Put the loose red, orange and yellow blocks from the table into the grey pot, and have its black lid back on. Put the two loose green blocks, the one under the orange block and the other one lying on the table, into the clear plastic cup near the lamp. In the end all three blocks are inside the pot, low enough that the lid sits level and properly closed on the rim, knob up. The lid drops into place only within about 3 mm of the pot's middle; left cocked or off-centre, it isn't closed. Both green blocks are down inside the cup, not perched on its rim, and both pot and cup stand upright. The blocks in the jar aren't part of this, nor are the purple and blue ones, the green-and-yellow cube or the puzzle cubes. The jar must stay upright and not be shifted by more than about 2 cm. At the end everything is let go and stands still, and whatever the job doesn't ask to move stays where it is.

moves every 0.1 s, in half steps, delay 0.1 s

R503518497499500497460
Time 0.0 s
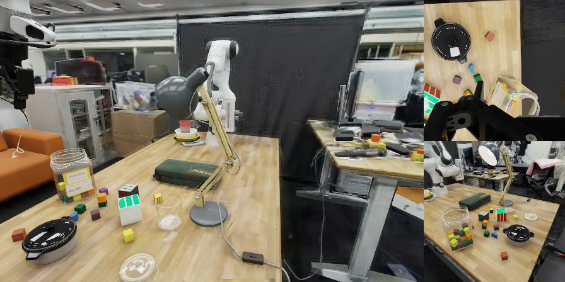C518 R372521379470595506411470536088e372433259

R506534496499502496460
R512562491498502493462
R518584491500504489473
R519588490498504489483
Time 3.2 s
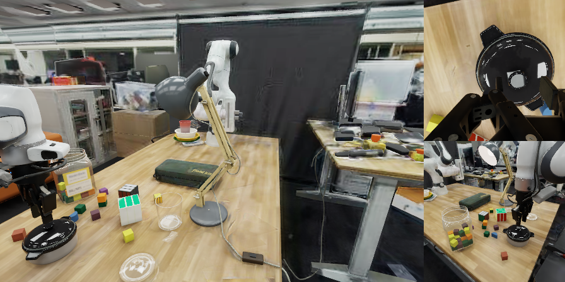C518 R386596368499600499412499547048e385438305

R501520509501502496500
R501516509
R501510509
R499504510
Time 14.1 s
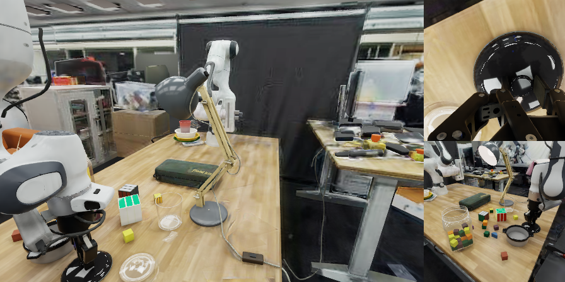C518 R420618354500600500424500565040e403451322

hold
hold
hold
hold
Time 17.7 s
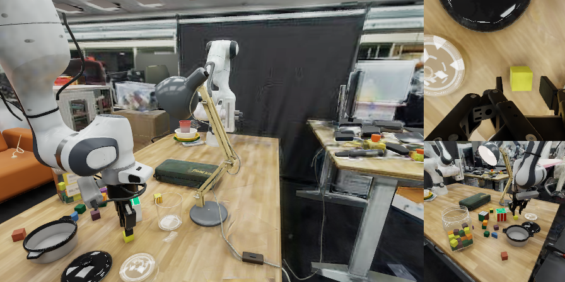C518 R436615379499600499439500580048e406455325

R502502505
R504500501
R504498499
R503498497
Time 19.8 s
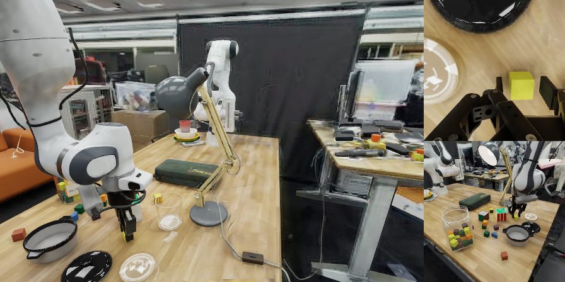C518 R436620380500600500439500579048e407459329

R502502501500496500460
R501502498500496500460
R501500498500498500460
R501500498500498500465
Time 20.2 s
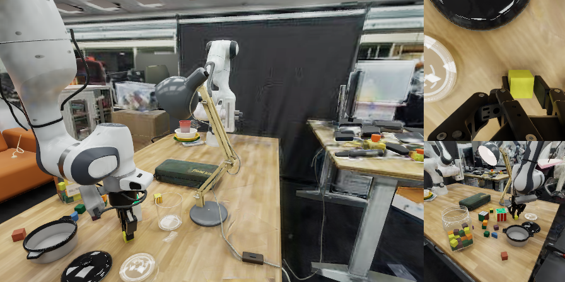C518 R436620381500600500438500579030e407460329

R501498498500500500474
R501498498500500500475
R501498498500500500475
hold
hold
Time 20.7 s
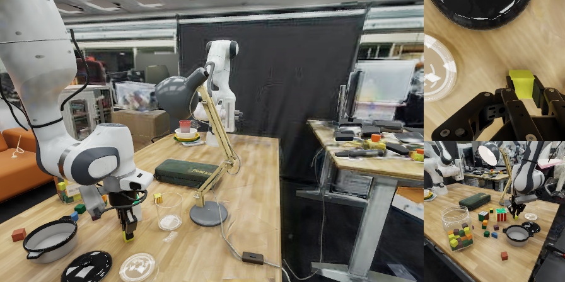C518 R436620381500600500438500578025e407459329

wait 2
R498484495
R496470494
R497444497
R496420499
R496428494
R492442487
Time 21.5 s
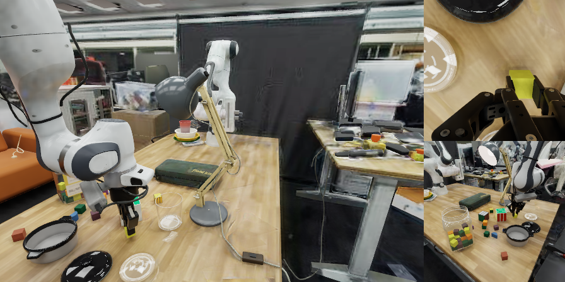C518 R438616382501600501438500578025e406458327

R490464481
R488478479494500504490
R488486481494500504490
R489488483
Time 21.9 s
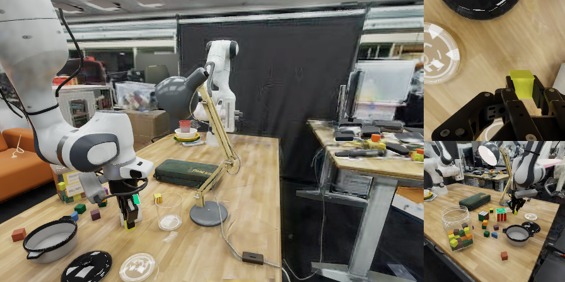C518 R438612382501600501438500579025e405454324

R491486488
R494488494
R494490498
R496496501
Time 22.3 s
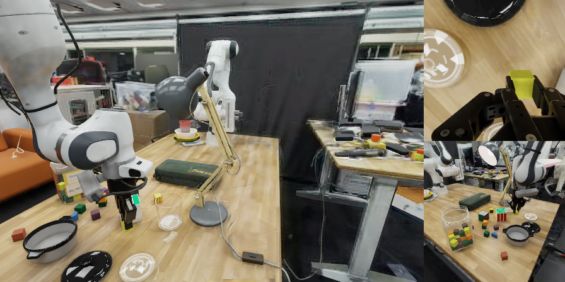C518 R437610380500600499438501579025e405453323

hold
R497504501
R499504504
R499504504
R501504504
R501504503
R501504503
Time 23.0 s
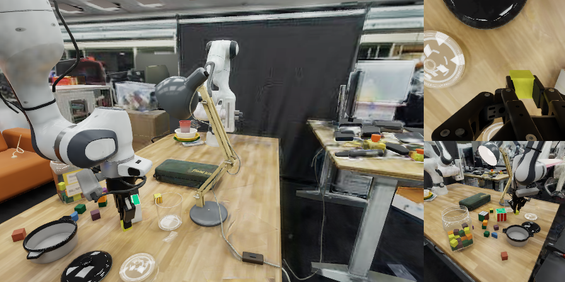C518 R436610380500600499438500578025e404452322

R501504503
R501504503
R487500502503502499490
R472496501503502497490
R446486496505504493490
R422478492508508488490
R431474491508510488490
R426466487509510486490
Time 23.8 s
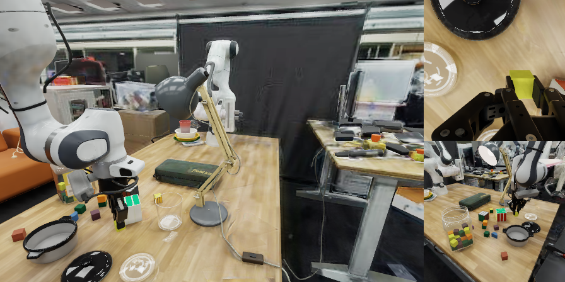C518 R429610380501600500438501578025e401451323

R425460484511510487490
R426458482512510485490
R417456481512510485490
R412454480512510485490
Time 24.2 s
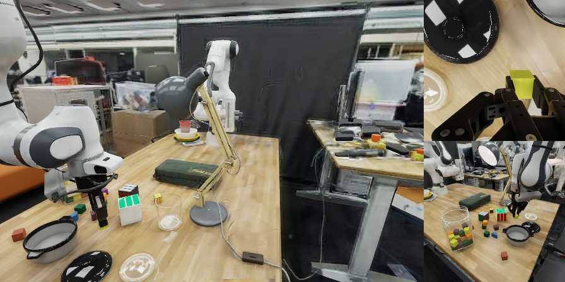C518 R418607378506600503440502580025e391448321

R413456482513510488490
R414458485513510488490
R424462486514510490490
R434466489513510492490
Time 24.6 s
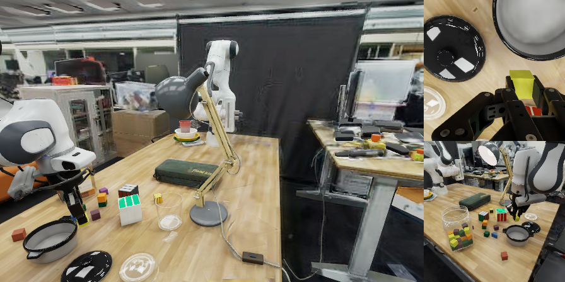C518 R405603376513599505443503582025e379444318

R444472491513508494490
R458476494510508495490
R467484497510506497490
R475490500510506497490
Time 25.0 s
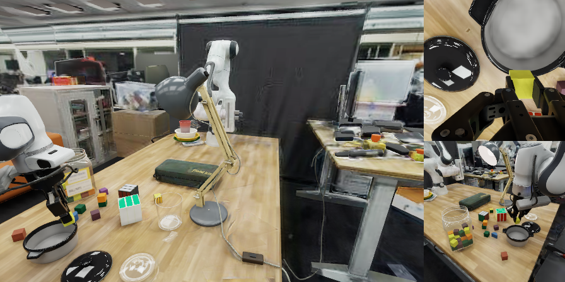C518 R397600374516598507445503584025e370443314

R478494503510504497490
R480496503510504497490
R482500504510504497490
R483502507510504497490
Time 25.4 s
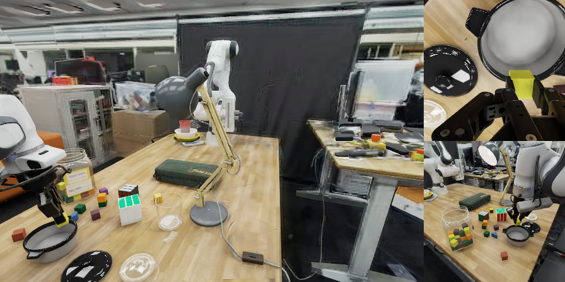C518 R393600373517598508446503584025e367442313

R487504506510504497490
R493502508508504496490
R499502510508504496490
R500500511508502496490
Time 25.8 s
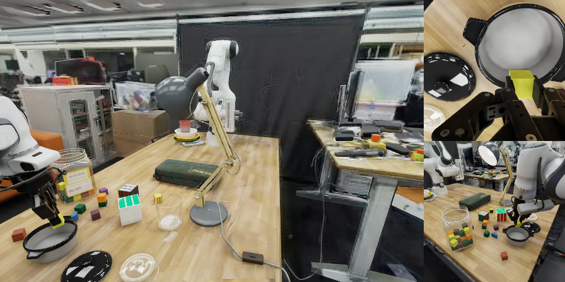C518 R391601372518598508447502585025e366443313

R502498511508502496490
R502498511508502496490
R502498511507502498490
R501498509505502498490
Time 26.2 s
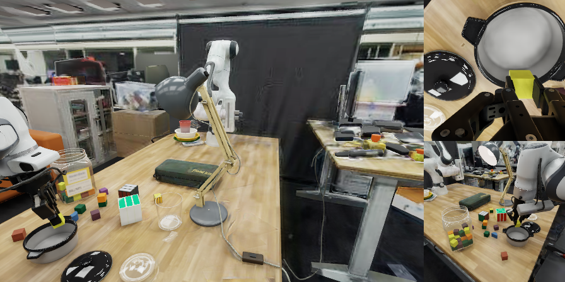C518 R391601373519598510447502585025e365443313

R501500504
hold
hold
hold
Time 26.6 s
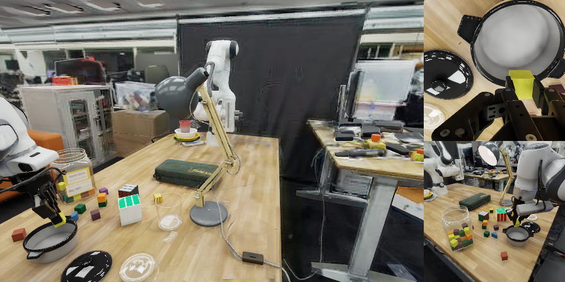C518 R391601374520597511448501585025e363444313

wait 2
R500512500
R500526500
R498548499
R498564499
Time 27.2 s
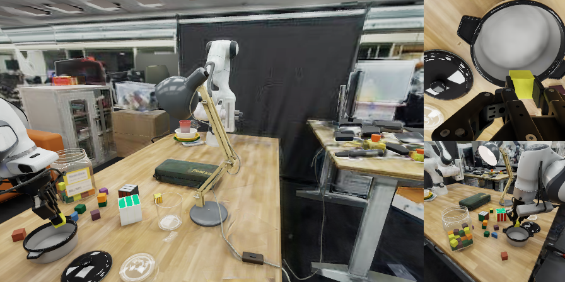C518 R391602374520597512448500585025e363445315

R501558503
R502556507
R500550511
R498544512
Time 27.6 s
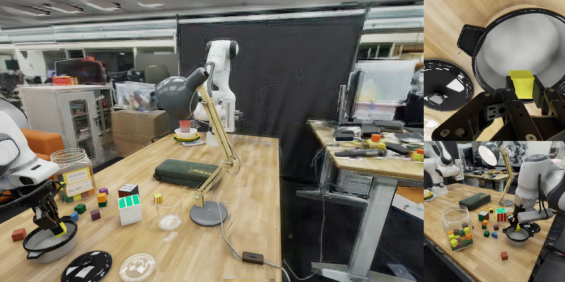C518 R391609372520597511447501585025e362449321

R499540510
R499534510
R499530510
R497528509
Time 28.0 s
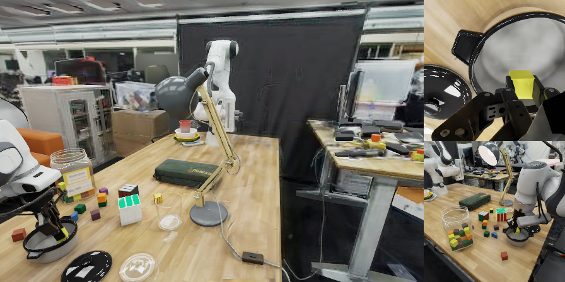C518 R392614373520597511447501585025e360453326

R497528509
R497528508
R497522508
R497516508
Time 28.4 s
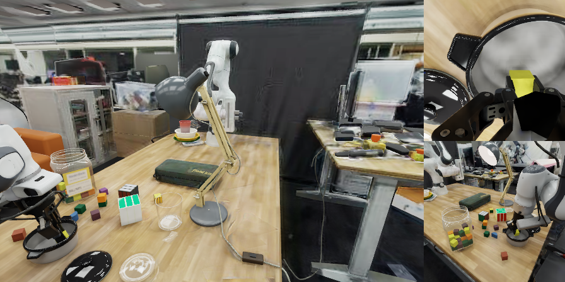C518 R392617373520597511447501585025e360456329

R497512508
R495508507
R495506507
R496506505
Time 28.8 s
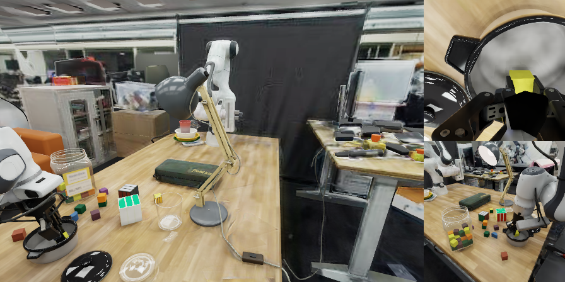C518 R391618373520597511448501585025e360457330

R499504504
hold
hold
hold
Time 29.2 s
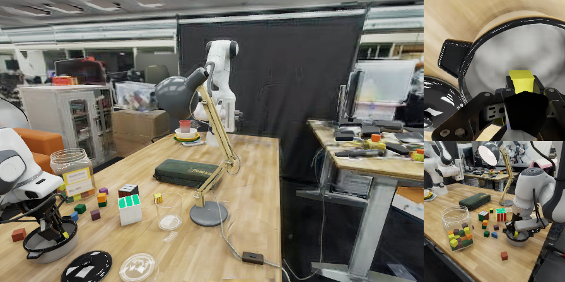C518 R391618374519597511449500586025e360457330

hold
hold
hold
hold
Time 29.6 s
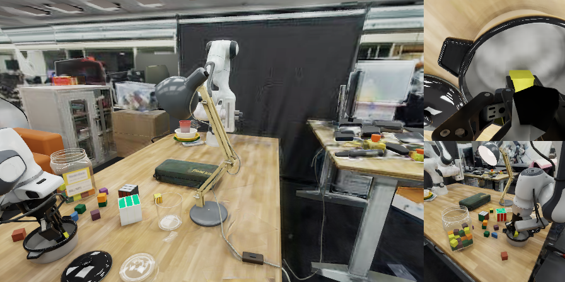C518 R391618374520597511448500585025e360458331

hold
R501498498500500500514
R501498498500500500507
R501498498500500500507
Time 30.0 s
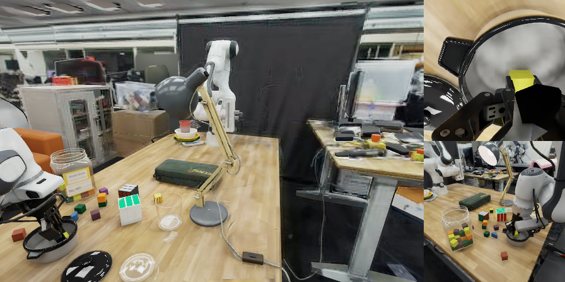C518 R391618374520597511448500585032e360458331

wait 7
R499490497
R497482497
R495468496
R493454495
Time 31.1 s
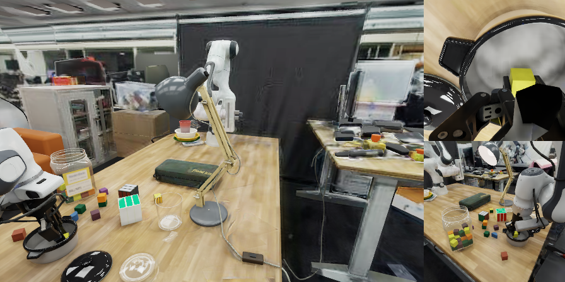C518 R391618374520597512448500585032e361457330

R489434496497488501515
R484420497495476502515
R483414511490462505513
R485414524490452505500
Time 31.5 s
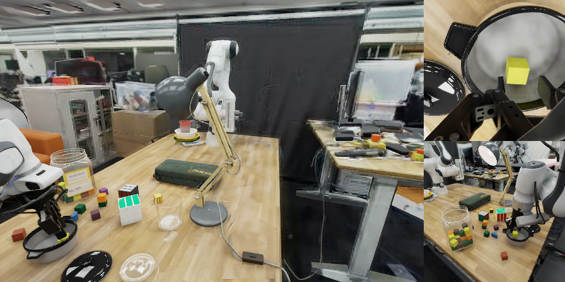C518 R391612375519597513442501582046e362452325

R491428543487448506500
R503440558488446504500
R509458571488446504500
R512474581489444502500
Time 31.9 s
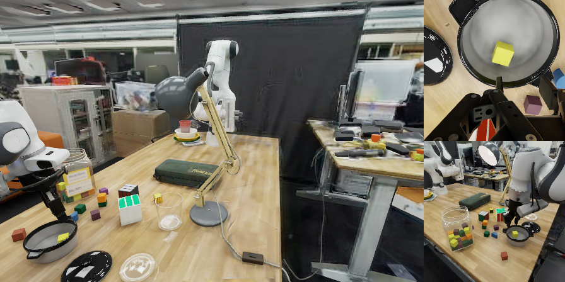C518 R390603381513598512424502564047e371445318

R513488583489444502500
R511498584489442502500
R511508584489444502500
R510518586487444502500
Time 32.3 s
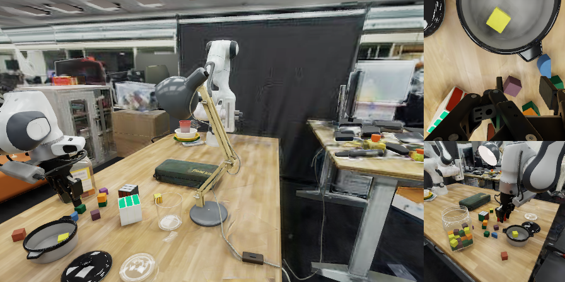C518 R392599392508599511408503540047e380445319

R509526588486446504500
R507530589486446504500
R506532591486446504500
R506532591488448504500
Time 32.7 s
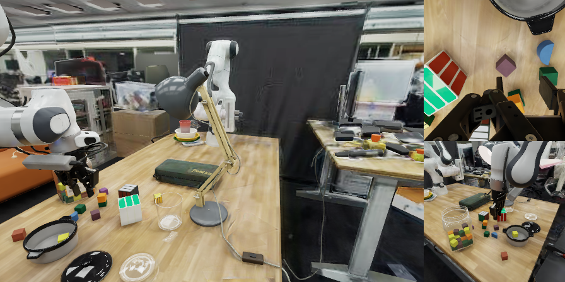C518 R394599403505600508401504512047e386449323

R501530570490462505500
R501530564490466505500
R500530555490470503500
R498526552490470503500
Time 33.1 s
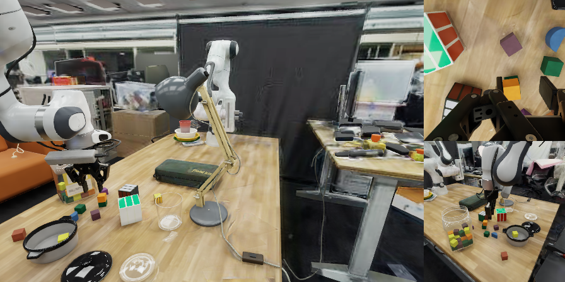C518 R396601413502600505401503490047e391454328

R497524544492476504500
R498528535493482502500
R499532527493486502500
R496534522494490500500
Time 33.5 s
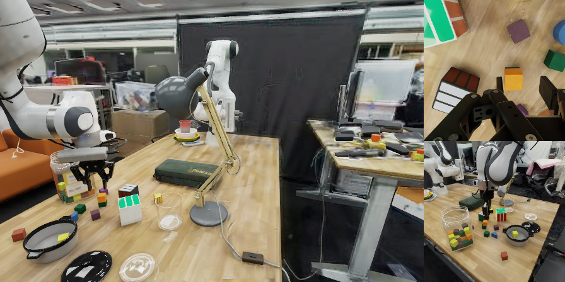C518 R397602418501600503402501478047e393457332

R497536520496490501500
R498534518496490501500
R498534518496490501500
R498530516496492501500
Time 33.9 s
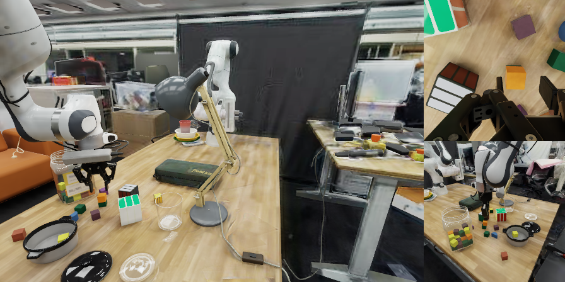C518 R397605420500600502404501473047e394460334

R498524512496494501500
R499520510
R498516506
R498514506
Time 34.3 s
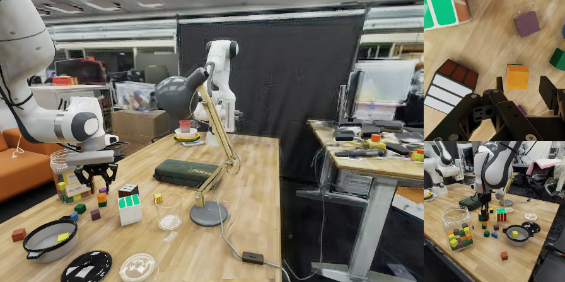C518 R397607421499600502404500471047e395462335

R497514503
R498512506
R501510504
R501506503
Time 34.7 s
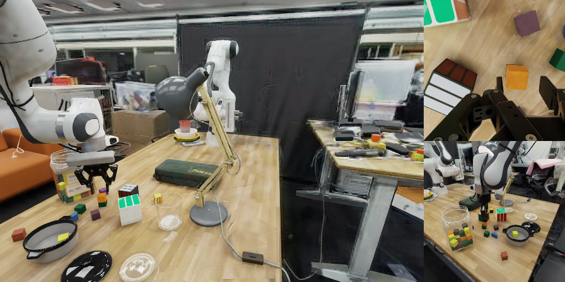C518 R396608421499600500405499469047e395463336

hold
hold
R498496499
R498496499
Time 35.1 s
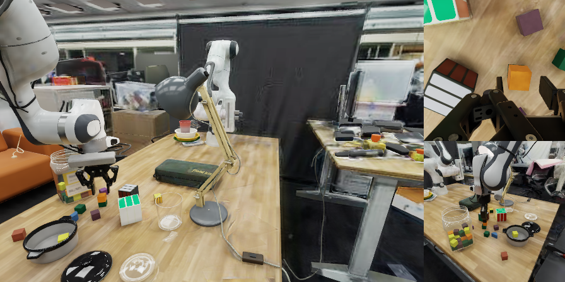C518 R397609422499600500405499469047e395464337

R499496497
R501496498
R501498496
R501498496
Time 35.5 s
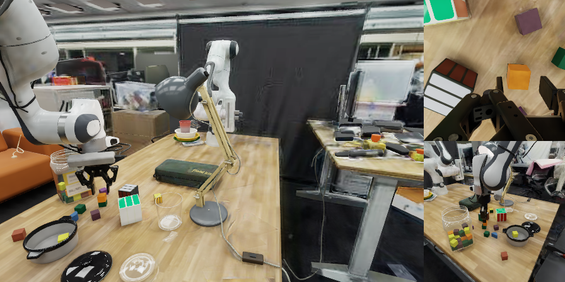C518 R396609422499600500405499470047e395464337

R501498496
R501498496
R501508498501508498500
R501520498501516498500
R501530498501514498500
R500538500501508498500
R501534503
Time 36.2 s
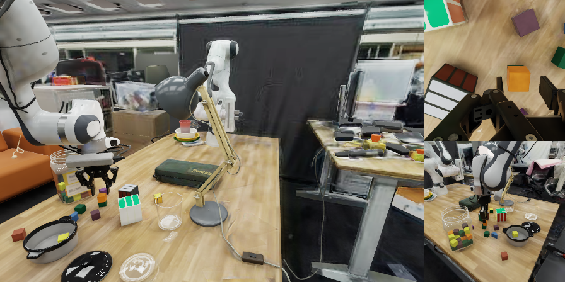C518 R396610421499600499403499476047e395464337

R502526507
R502516513
R503512516
R502510518
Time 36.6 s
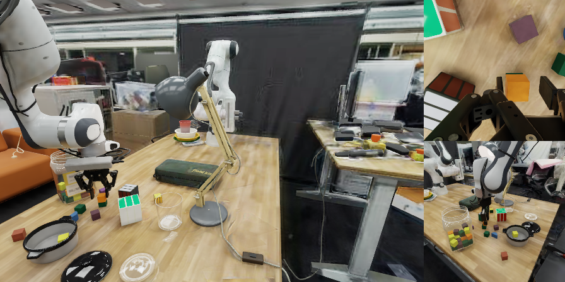C518 R396612420499600498403499477047e395465338

R503510516
R502510513504500499460
R501510509503500499460
R500506506502502501460
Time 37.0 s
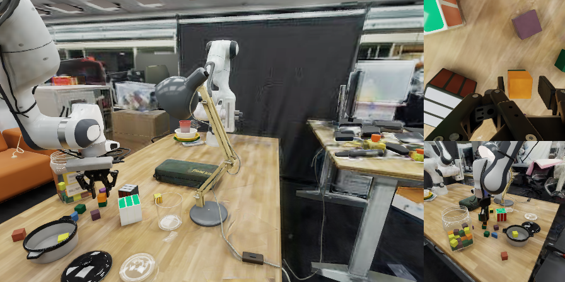C518 R396613421500600500403500477039e395466339

R501504504500502500466
R499500502500502500475
R500500500500500500475
R499500497499500502475
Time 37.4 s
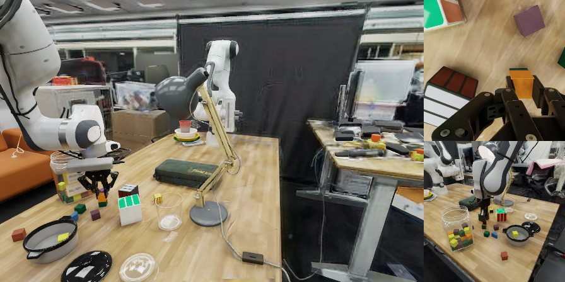C518 R397614422501600500403501477025e394467339

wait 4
R498486495
R499472491
R498446493
R499420497
R498424495
R496438486
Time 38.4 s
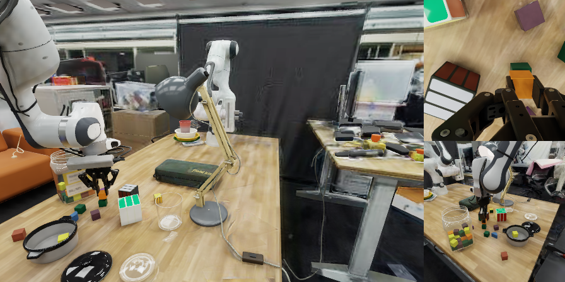C518 R397610424500600502402501478025e394465338

R495458479
R494474475493498502490
R495482473493498502490
R496482475495498502490
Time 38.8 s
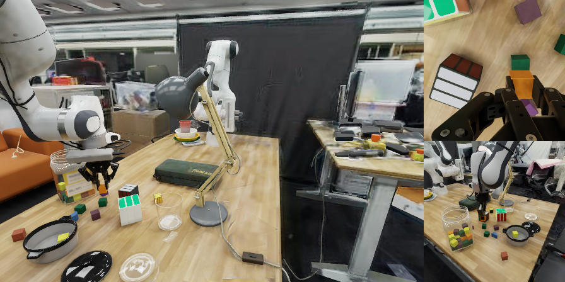C518 R397606424501600502402501479025e394462336

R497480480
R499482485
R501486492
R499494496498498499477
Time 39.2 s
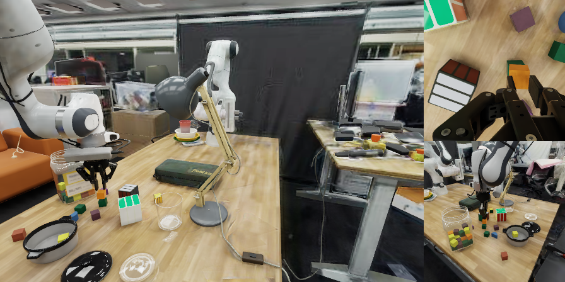C518 R396604422500600500402500478019e394461335

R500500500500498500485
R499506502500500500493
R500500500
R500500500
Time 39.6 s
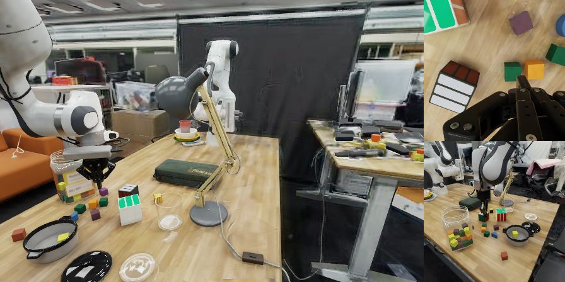C518 R396603421500600499403500477000e394460334

hold
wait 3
R497502503499516502540
R495506502499530504540
R493510502498544506540
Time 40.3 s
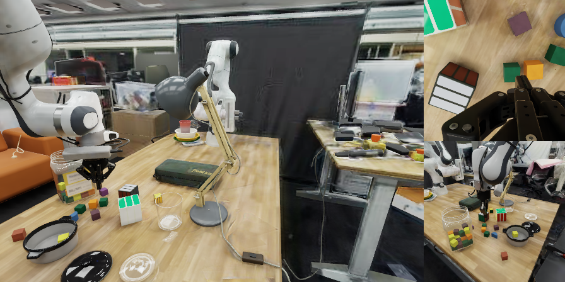C518 R396603421499600499402499480007e394460334

R493514502496552505536
R493518502496556505526
R493522502496556505516
R493526502494558504506
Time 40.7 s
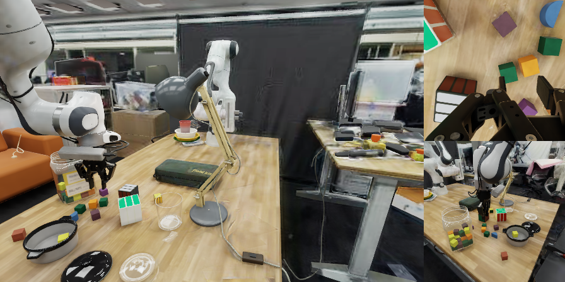C518 R395603421494600499400494503045e394460334

R492528504494558504500
R494530506494558504500
R494532506494558504500
R495532509496558505500
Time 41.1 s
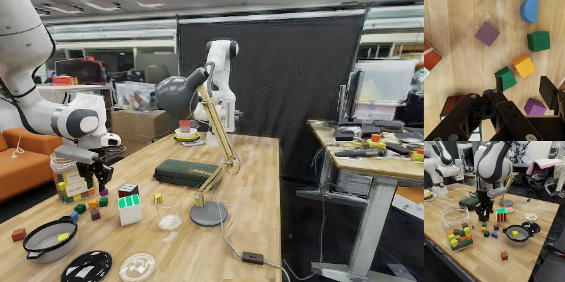C518 R393604420489599499405490530048e393460334

R495532509496558505500
R496534511497558503500
R498534512497558503500
R497534514497558501500
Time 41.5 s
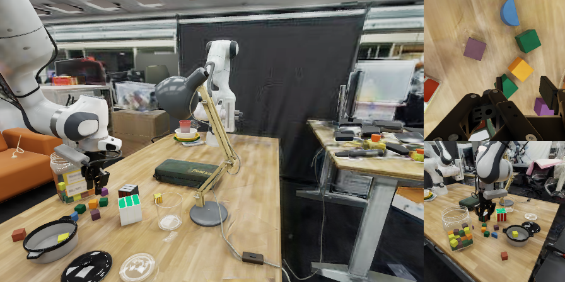C518 R391606419484599499417487554048e393461335

R497534514499558502500
R497536514499558502500
R497536514499558502500
R498536512497558501500
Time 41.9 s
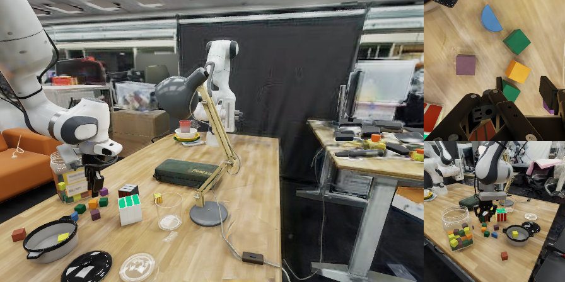C518 R390608419480598502435485575048e393462336

R498534512497558501500
R498534512497558501500
R499534510497558501500
R503530510498544499500
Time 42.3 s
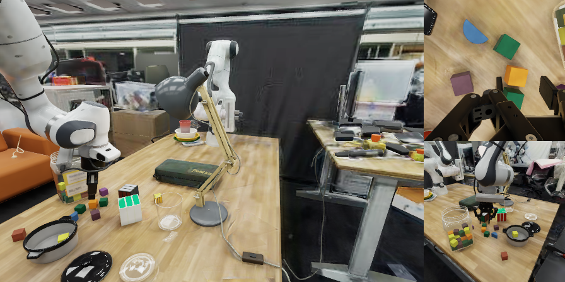C518 R388610419477597505458485589048e392463337

R507528509499528496500
R509524510500516494500
R509522512500510494500
R507520511502508494500
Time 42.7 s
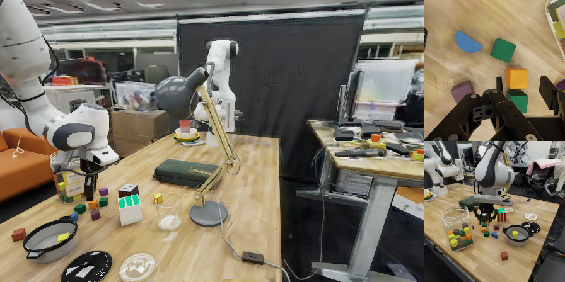C518 R388611419477597507469486594048e391463337

R507520511502508494500
R505520510501506496500
R504516508
R504510508
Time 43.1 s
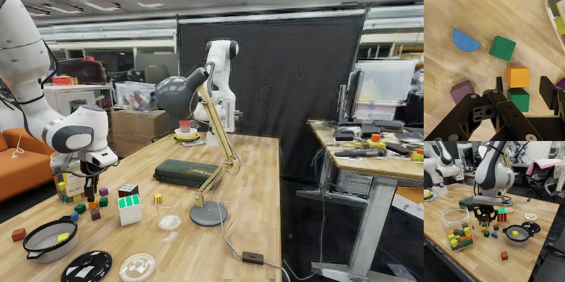C518 R388613420479598508472486595048e391464338

R504502508
R502498507
R501496504
hold
